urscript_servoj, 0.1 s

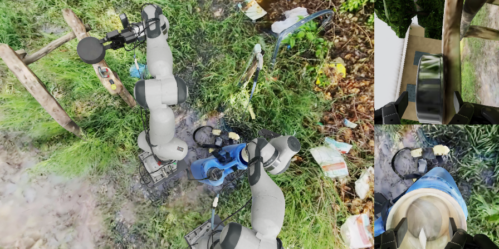R joints 56 -2 -26 -130 16 124 -22, 400 12 428, -18 18 -97, 64 -72 -25, 65. L joints 41 16 23 -105 76 75 -40, -1 859 688, -99 14 1, 1 16 -99, 71. Camera -28 3 1780, 15 24 -96, 85 -53 0
servoj([0.9807, -0.0344, -0.4566, -2.2770, 0.2779, 2.1621, -0.3769]) # right
rq_move(69) # right
servoj([0.7106, 0.2757, 0.3931, -1.8279, 1.3191, 1.3121, -0.7007]) # left
rq_move(52) # left

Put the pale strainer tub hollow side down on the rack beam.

servoj([0.9878, -0.1366, -0.4455, -2.2643, 0.2583, 2.1334, -0.4066]) # right
rq_move(1) # right
servoj([0.6958, 0.2956, 0.3870, -1.8013, 1.3071, 1.2902, -0.6850]) # left
